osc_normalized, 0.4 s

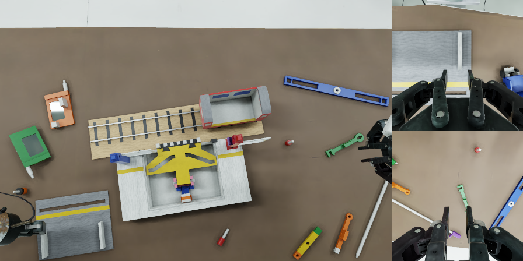R 495 -383 259, 0 0 -100, 99 14 0, 23. L 287 462 64, -25 -5 -97, -14 99 -2, 38. Camera 454 15 873, 15 -1 -99, 0 -100 1

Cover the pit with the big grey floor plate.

[0.000, 0.000, 0.000, 0.000, 0.000, 0.000, 0.47, -0.002, -0.001, -0.002, 0.000, 0.000, 0.000, 0.13]
